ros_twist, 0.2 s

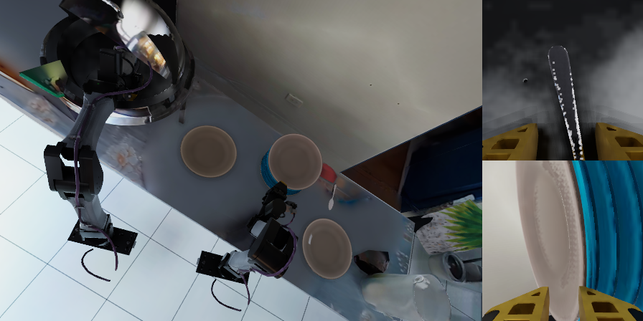R 371 -363 101, 93 -32 -20, -19 7 -98, 16. L 536 328 225, 79 6 -61, 8 -100 0, 36. Camera -4 0 988, 42 -17 -89, 23 -93 28

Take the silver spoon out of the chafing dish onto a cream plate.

right_twist: {linear: {x: -0.025, y: 0.001, z: 0.000}, angular: {x: 0.02, y: 0.06, z: 0.01}}
right_gripper: {position: 0.016}
left_twist: {linear: {x: 0.003, y: -0.012, z: 0.007}, angular: {x: 0.01, y: -0.03, z: 0.01}}
left_gripper: {position: 0.000}
